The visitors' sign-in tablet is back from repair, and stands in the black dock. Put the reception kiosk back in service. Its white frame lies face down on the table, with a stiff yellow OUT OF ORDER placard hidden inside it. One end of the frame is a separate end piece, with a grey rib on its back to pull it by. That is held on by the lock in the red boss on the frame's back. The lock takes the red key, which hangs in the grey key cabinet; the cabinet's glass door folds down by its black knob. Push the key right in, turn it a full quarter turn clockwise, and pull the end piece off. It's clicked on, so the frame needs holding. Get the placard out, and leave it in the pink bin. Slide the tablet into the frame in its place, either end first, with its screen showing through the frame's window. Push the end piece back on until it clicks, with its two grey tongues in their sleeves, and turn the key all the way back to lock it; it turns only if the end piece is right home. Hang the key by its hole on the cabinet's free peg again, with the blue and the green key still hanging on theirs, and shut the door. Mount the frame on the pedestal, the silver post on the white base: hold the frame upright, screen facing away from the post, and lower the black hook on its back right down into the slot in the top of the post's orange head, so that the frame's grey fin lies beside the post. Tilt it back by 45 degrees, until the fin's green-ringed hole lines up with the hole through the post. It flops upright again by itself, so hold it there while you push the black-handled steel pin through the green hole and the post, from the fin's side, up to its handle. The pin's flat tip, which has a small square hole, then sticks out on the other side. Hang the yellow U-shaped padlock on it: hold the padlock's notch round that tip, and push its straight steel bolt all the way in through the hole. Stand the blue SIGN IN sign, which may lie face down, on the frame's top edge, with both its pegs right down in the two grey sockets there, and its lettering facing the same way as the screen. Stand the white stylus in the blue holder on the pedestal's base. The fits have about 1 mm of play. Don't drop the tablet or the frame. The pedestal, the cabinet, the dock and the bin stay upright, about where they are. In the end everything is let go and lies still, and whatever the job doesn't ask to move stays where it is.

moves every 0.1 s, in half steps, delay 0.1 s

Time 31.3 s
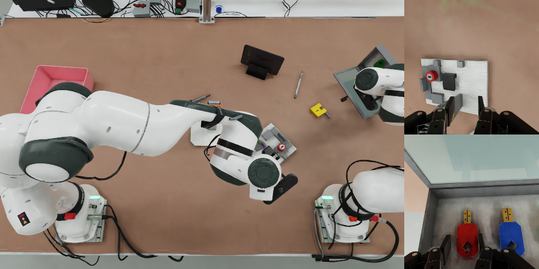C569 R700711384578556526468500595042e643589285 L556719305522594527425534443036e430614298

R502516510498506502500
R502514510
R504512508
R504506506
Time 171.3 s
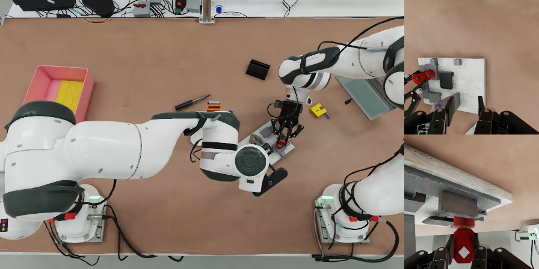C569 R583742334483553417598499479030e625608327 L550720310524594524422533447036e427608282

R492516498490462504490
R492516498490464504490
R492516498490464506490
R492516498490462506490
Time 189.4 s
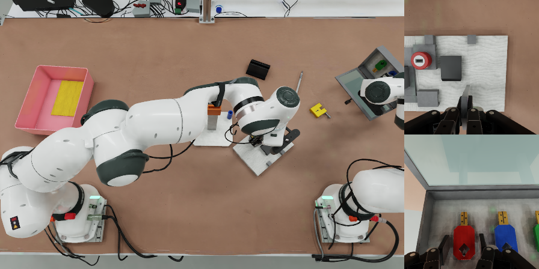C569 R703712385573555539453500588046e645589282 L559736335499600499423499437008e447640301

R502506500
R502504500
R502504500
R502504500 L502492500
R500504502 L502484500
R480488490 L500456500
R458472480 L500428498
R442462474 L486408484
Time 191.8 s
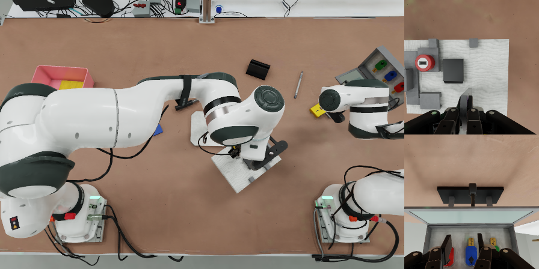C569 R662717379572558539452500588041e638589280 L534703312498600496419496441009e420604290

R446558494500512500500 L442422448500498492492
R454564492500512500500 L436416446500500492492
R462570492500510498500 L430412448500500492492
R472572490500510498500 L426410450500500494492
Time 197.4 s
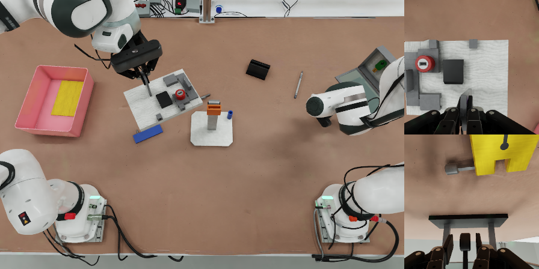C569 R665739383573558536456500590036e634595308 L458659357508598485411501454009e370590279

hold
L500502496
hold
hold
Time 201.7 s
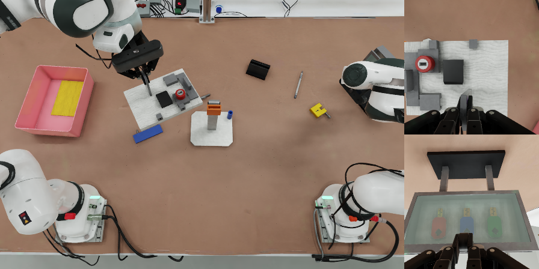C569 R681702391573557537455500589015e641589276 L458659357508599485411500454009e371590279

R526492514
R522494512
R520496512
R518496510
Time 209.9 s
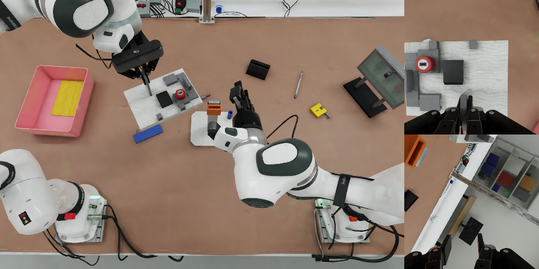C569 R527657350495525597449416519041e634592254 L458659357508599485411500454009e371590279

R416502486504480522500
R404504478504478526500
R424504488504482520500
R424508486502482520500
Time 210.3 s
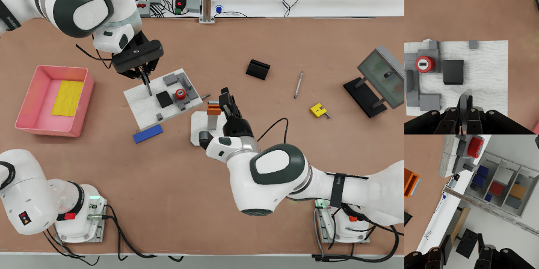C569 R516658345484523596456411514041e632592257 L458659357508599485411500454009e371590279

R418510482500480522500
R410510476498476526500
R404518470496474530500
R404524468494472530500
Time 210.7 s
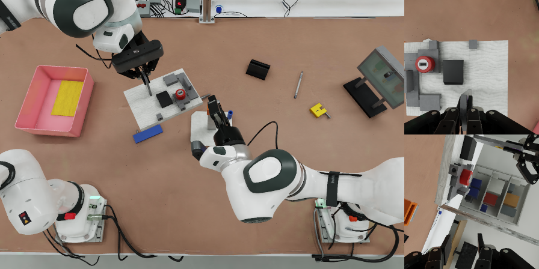C569 R506660340472522594465407511041e629591260 L458659357508599485411500454009e371590279

R414524472494474528500
R420534472492474528500
R428536476492476528500
R436538478490476526500
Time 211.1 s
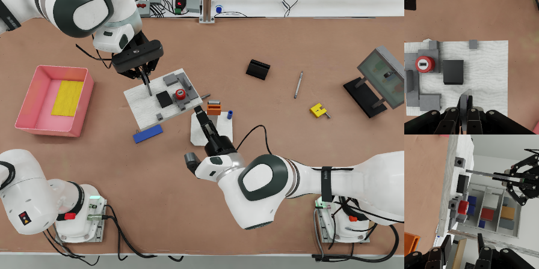C569 R495665333458520589476403511041e626591265 L458659357508599485411500454009e371590279

R450528488492482520500
R458524492494484516500
R464520494494486516500
R464518492496486516500
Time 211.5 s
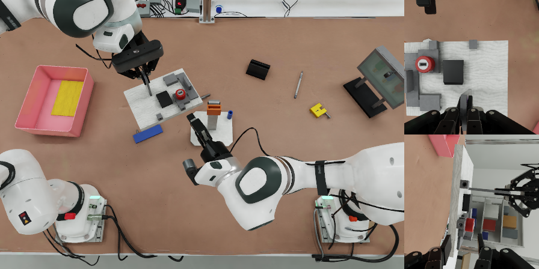C569 R490669330450520584483402513041e623591270 L458659357508599485411500454009e371590279

R468518494496486514500
R472518496496488512500
R476516498496488510500
R476516498496488510500
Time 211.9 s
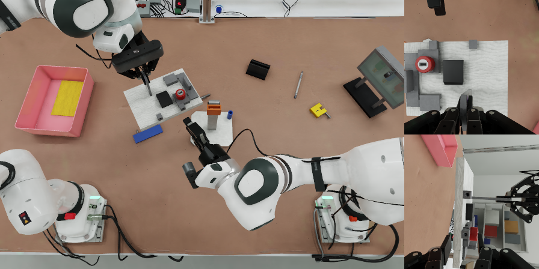C569 R488671328446520582487402515041e622591272 L458659357508599485411500454009e371590279

R478514496498488510500
R480514498498490510500
R484510500498492508500
R488508504500494506500
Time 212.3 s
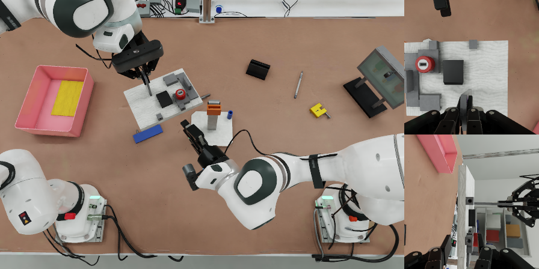C569 R486673327443519580490402517041e621591274 L458659357508599485411500454009e371590279

R490504506502496504500
R490500506502496504500
R492500506502496504500
R492498508502496504500
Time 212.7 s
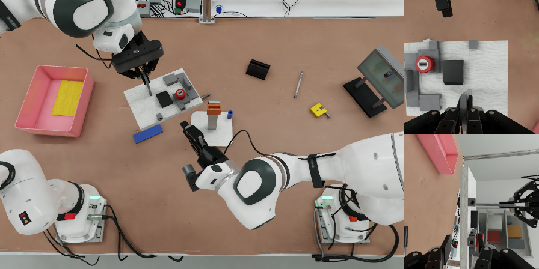C569 R485674326442519579490402517041e620591275 L458659357508599485411500454009e371590279

R492500508
R496502506
R496502502
hold
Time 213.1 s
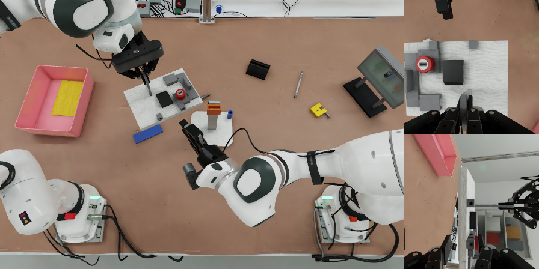C569 R485674328441518578491402516041e620591275 L458659357508599485411500454009e371590279

hold
R500496498
R500496500
R500496500
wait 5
R486510520506500506500
R472520540512498510500
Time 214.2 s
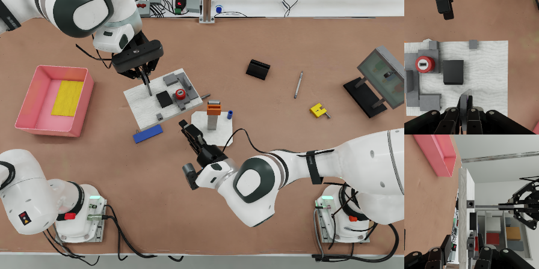C569 R484673328440516579492401515041e619592278 L458659357508599485411500454009e371590279

R472526536508498508500
R468546540502500504500
R464544542502500504500
R464532542
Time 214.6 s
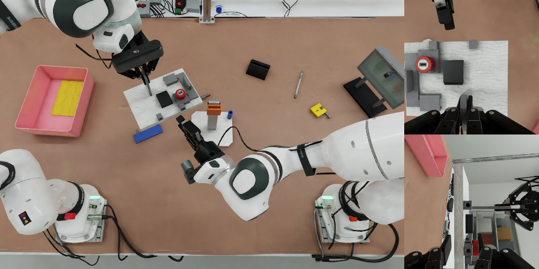C569 R480675333439508579497400508041e614594286 L458659357508599485411500454009e371590279

R466528540
R470522532500500500500
R474514524
R478512518
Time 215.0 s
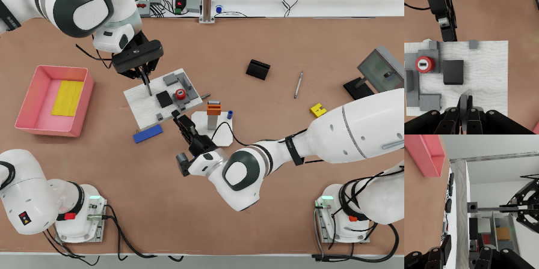C569 R477677339439507579499400508041e610596294 L458659357508599485411500454009e371590279

R482510514
R486510510
R486510510
R486510512
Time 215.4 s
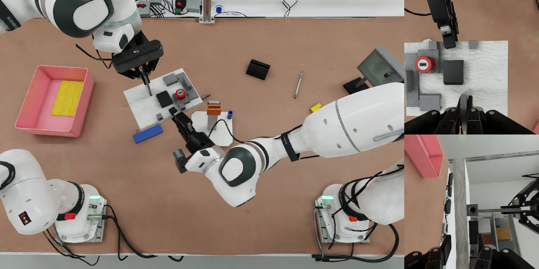C569 R475678341439506579500400508041e608598297 L458659357508599485411500454009e371590279

R486510512
R488512510
R490512506
R492512502
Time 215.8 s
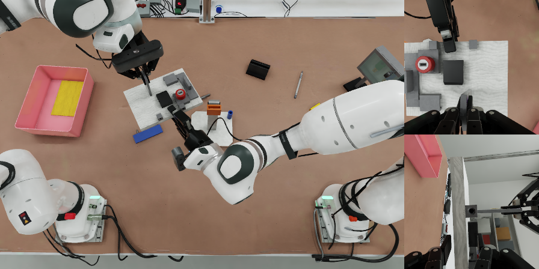C569 R474678343439506579501400509041e608599298 L458659357508599485411500454009e371590279

R494510500
R494510498
R496508500
R498506500
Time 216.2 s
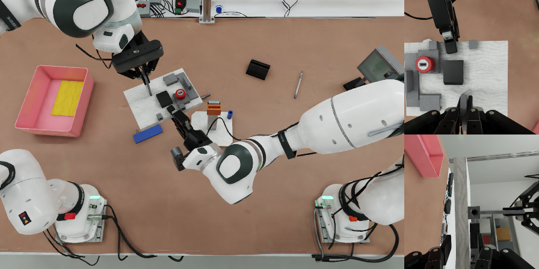C569 R473679342439507579499400508041e607599299 L458659357508599485411500454009e371590279

hold
hold
hold
hold
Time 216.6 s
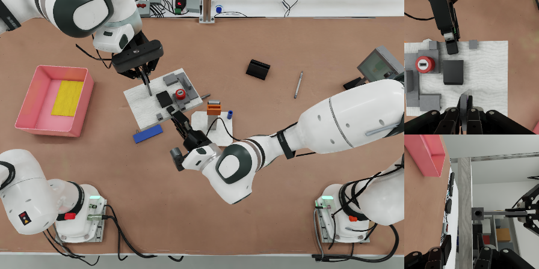C569 R473679343439507579498400507041e607599299 L458659357508599485411500454009e371590279

hold
R500498500500500502460
R500498500500500502460
R500498500500500502460
R500500500500500502475
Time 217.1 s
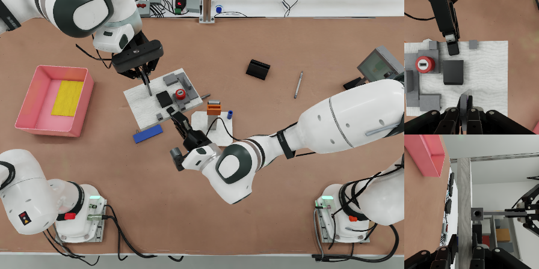C569 R473679343439507579498400507018e607599299 L458659356508599485411500454009e371590279

R502502498498500500483
R502502498498500500483
R502502498498500500483
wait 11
L498500502500500500528
L498500502500500500528
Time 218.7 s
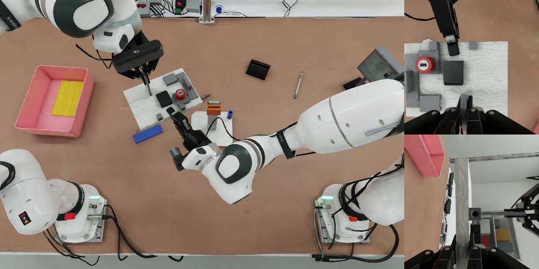C569 R473679343439507579498400507018e607599299 L458660356508599485411500454009e371590279

L498500502500500500528
R502484508506502502490 L496506496498500502516
R500466514510504504490 L494516492
R498458516510504506490 L494518490
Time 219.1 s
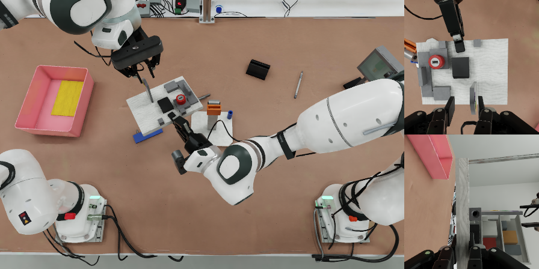C569 R473684341438511578496401512018e606600300 L459657358509599486411502454036e371590279

R496462510510502504490 L494518492
R496470504508500504490 L496514494
R498480498 L498508496
R500488496
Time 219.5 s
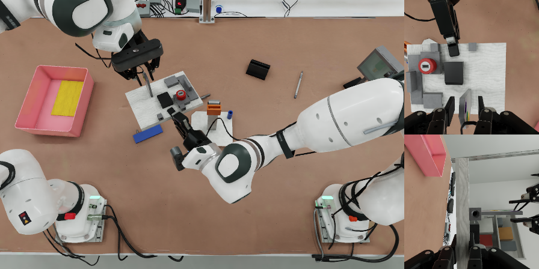C569 R473680344440508579499400509018e606600300 L458659357508598485411500454036e371590279

R500492494
R500492494
R500494494
R502496496
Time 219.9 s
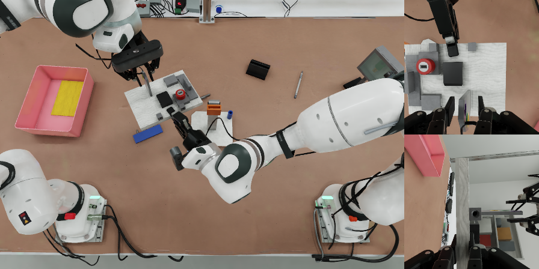C569 R472679343439507579499400508018e607600300 L458659356508598484411500454036e371590279

R502500496 L498470506
R504502498 L496440510
R504502498 L498438512
L496422518
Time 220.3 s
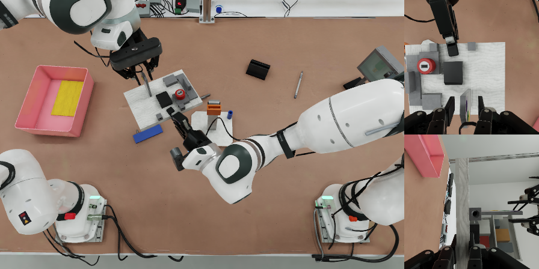C569 R473679343439506579499400507018e607599299 L457654356508598484411500455036e371590279

L496416522
L496432522
L500456520
L502480516
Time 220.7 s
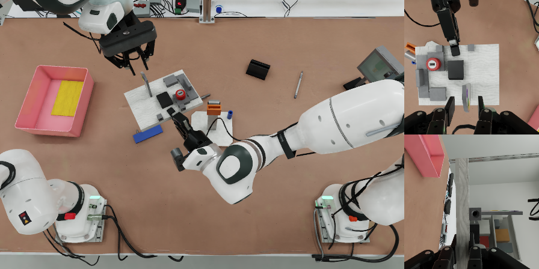C569 R473679342439506579499400507018e607599299 L456644357508599485411500455036e371590280

R500498472492504496490 L502496514
R502494442484506492490 L502500512
R504490416478510488490 L500498510
R504488426482508488490 L500494510
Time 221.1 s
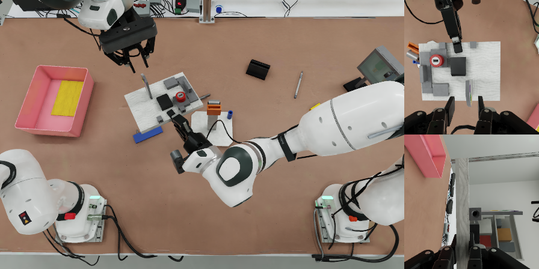C569 R473679337440511579497401512018e608598297 L457644358508599485411500455036e373590281

R502482422482508488490 L498494508
R504484424478510486490 L498496506
R506488418474512484490
R502490438478508488490
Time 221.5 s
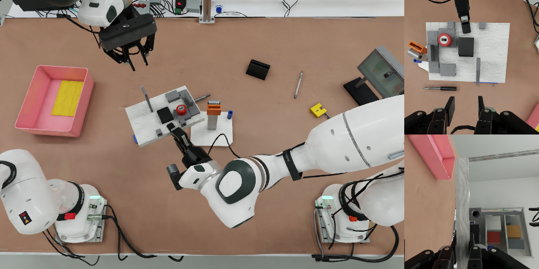C569 R475677325444521580492402520018e609596291 L457643359508598484411500454036e373590281

R500486434478508488490
R502488430474510486490
R504486418470512484490
R498486432476508488490
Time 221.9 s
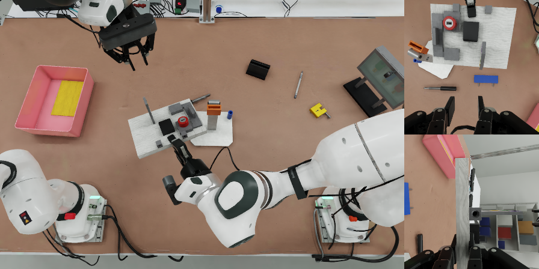C569 R476676314449532580489405530018e611595286 L457643359508598484411500454036e373590281

R498480426474508488490
R504480426470510486490
R506480428468512484490
R510472420462514482490
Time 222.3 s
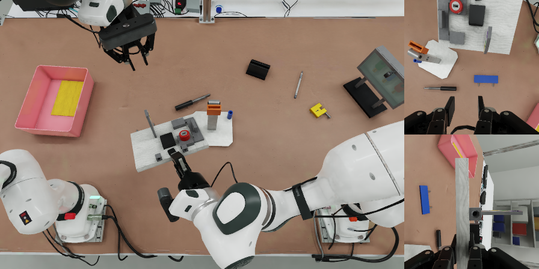C569 R477675303454544577485410542018e612594283 L457643359508598484411500454036e373590281

R514466416456516482490
R520464426450516482490
R522460438448516482490
R526458468448516484490
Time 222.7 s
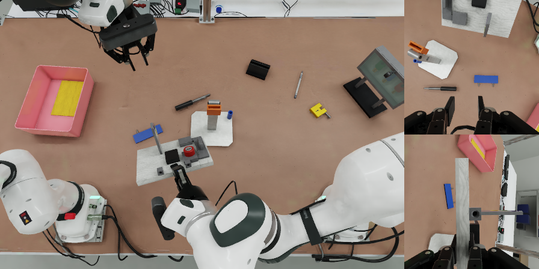C569 R481672290465563569483423562018e614593279 L457643359508598484411500454036e373590281

R528456494448516486490
R530454522448516490490
R530450542448514494490
R530446564452512498490
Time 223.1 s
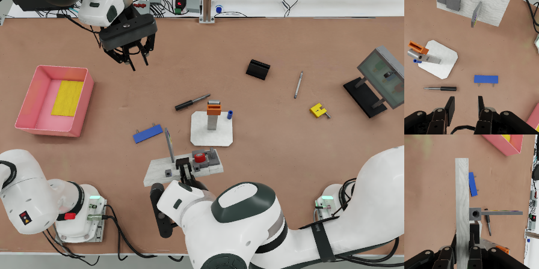C569 R488670289477580555483441579018e619592273 L457643359508598484411500454036e373590281

R528442578456512502490
R520450570464508506490
R516460568464508506490
R516470564462506506490
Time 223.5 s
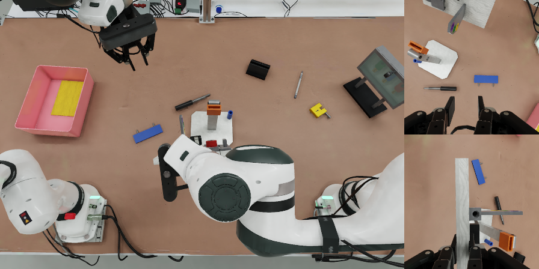C569 R496664302484590540490459591018e625591265 L457643359508598484411500454036e373590281

R510478550466504506490
R512478558466504506490
R516478562464504506490
R514478556466502506490
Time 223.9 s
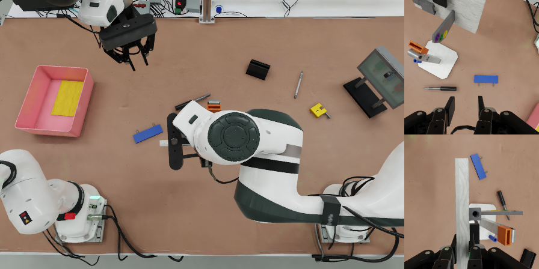C569 R500662311485595528495471595018e627591265 L457643359508598484411500454036e373590281

R512476556468502506490
R506476552470502506490
R502476550468502506490
R500476552468500508490
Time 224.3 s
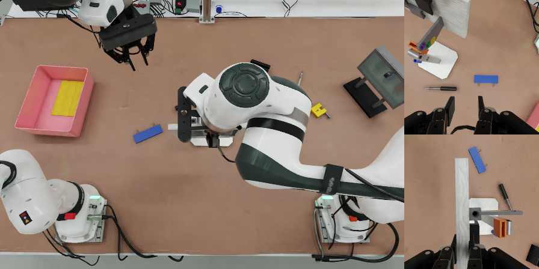C569 R505661320487597521499479598018e627590267 L457643359508598484411500454036e373590281

R498476556468500508490
R496480560466500510490
R492486560466500510490
R488494558466500510490
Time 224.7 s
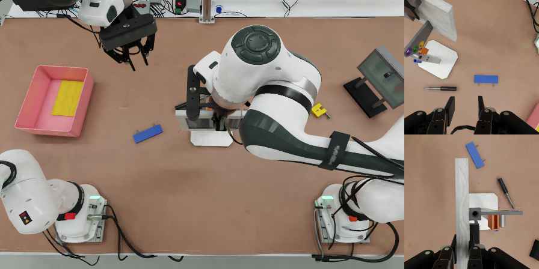C569 R510658328487598514502486599018e628590269 L457643359508598484411500454036e373590281

R476516548470498510490
R468538538474496510490
R460552528476496510490
R456556522478496510490
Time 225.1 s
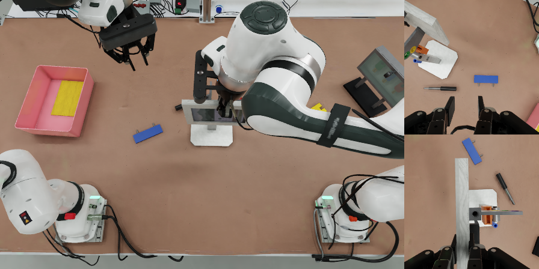C569 R513659335488599509504492600018e627590272 L457643359508598484411500454036e373590281

R456554520482496512490
R458540518484496512490
R462540516484494510490
R466544516484494508490
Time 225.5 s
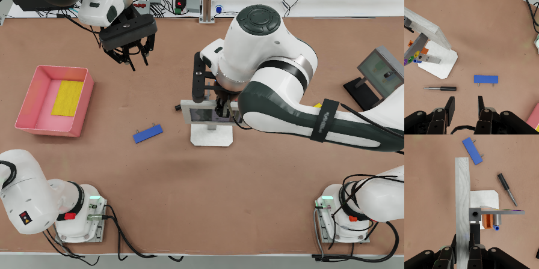C569 R512663337487599507504493600018e626590274 L457644359508598484411500454036e373590281

R466550516484494508490
R468554518484496508490
R468558520484496508490
R468562520482496508490
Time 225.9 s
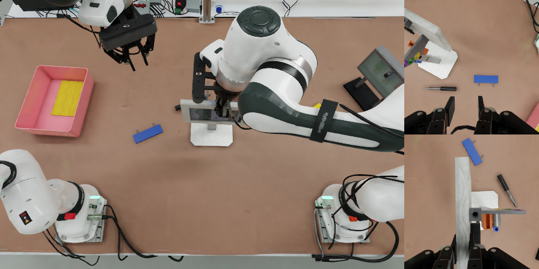C569 R512664337486599508504493600018e626590274 L457644359508598484411500454036e373590281

R470562520482496508490
R470556518482496506490
R468536516484496508490
R466520514486496508490
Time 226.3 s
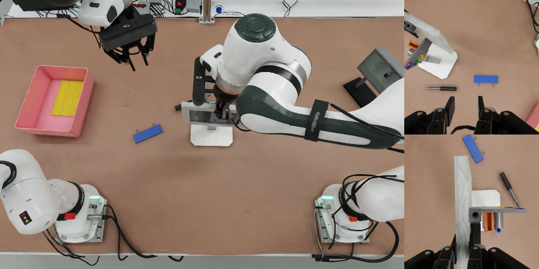C569 R512670338487599506504495600018e625590276 L457644359508598484411500454036e373590281

R466510514488496510490
R466508514488496510490
R468508512488496508490
R472508508488498506490
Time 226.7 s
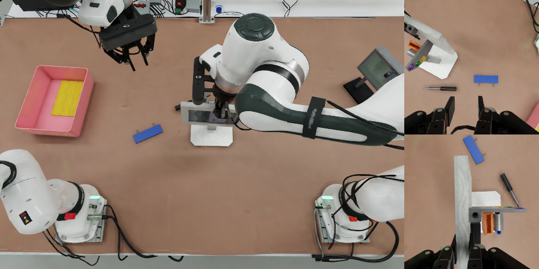C569 R510671339485599504503496600018e624590278 L457644359508598484411500454036e373590281

R478508502490498504490
R486506498494500502490
R494502496
R500498494
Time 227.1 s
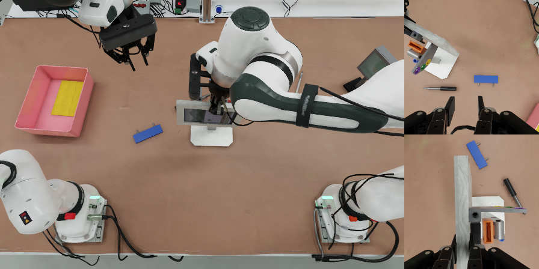C569 R507673341483599499502501600018e623591282 L457644359508598484411500454036e373590281

R504496492
R506496492
R506498492
R508498492
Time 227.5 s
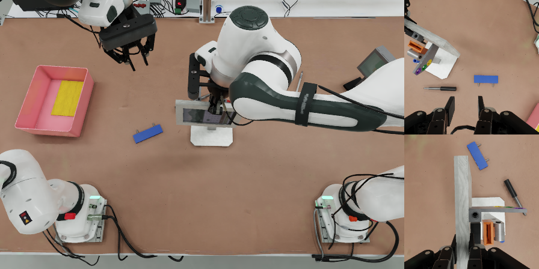C569 R507672340483598499502501600018e623591283 L457644359508598484411500454036e373590281

R508498494
R510498496
R510498498
R510498498
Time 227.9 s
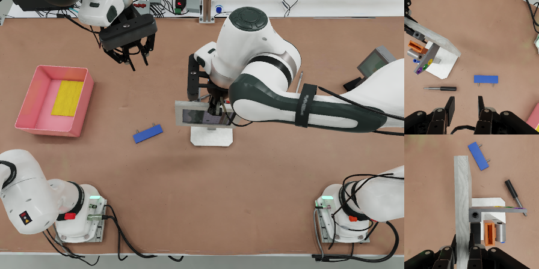C569 R507672340483598499502501600018e623591282 L457643359508598484411500454036e373590281

R510500498
R510502500
R508502500
R504502502
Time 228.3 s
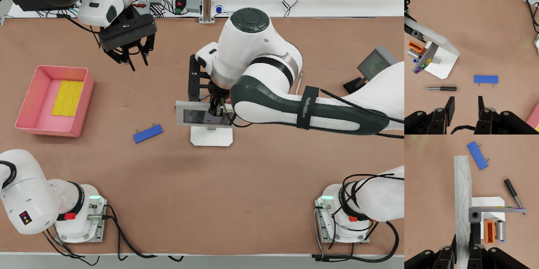C569 R507672339483599500502500600018e623591281 L457643359508598484411500454036e373590281

hold
hold
hold
R504500516498498496490 L504528506500486496500
R510500528498498492490 L506558512498474490500
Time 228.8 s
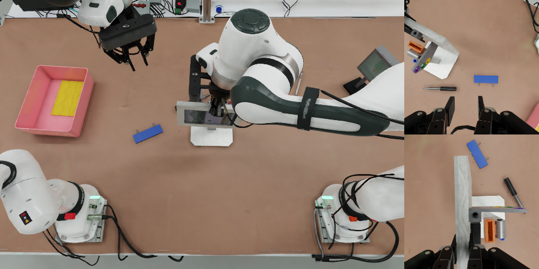C569 R508672339484599500503500600018e623591281 L457644359508598485412500453036e373590281

R508498528498496492490 L504560510496474490500
R506500538498494490490 L502574506494470486500
R502502544498492490490 L504578506492466484500
R496506542500492490490 L506562504494470484500
